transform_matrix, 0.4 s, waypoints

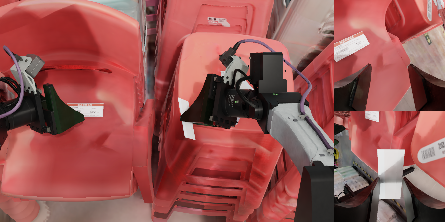R 408 -111 133, 39 70 -60, 17 -70 -70, 36. L 424 151 119, 53 -75 -40, -50 -65 57, 60. Camera 2 -1 928, 47 -6 -88, -3 -100 6
right matrix: 0.907 0.169 0.386 0.408 -0.167 -0.697 0.697 -0.111 0.387 -0.697 -0.604 0.133; gripper: 0.036
left matrix: 0.688 -0.499 0.528 0.424 0.104 -0.652 -0.751 0.151 0.719 0.571 -0.396 0.119; gripper: 0.060

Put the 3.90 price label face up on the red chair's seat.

right matrix: 0.911 0.164 0.378 0.394 -0.278 -0.433 0.858 -0.053 0.304 -0.887 -0.349 0.167; gripper: 0.029
left matrix: 0.761 -0.379 0.527 0.414 0.357 -0.434 -0.827 0.154 0.542 0.817 -0.196 0.150
